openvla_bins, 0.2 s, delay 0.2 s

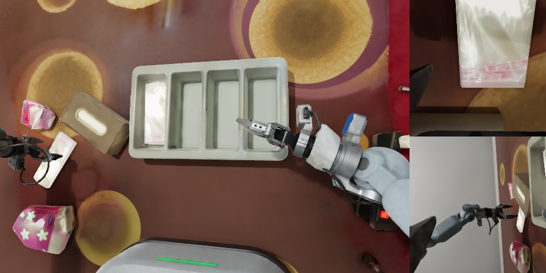R 80 -30 607, -90 -33 29, 28 10 96, 101. L -565 47 996, 22 9 97, -83 -51 24, 101. Camera 901, -23 -9 -97

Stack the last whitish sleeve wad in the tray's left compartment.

128 128 128 128 128 128 255 128 128 128 128 128 128 255
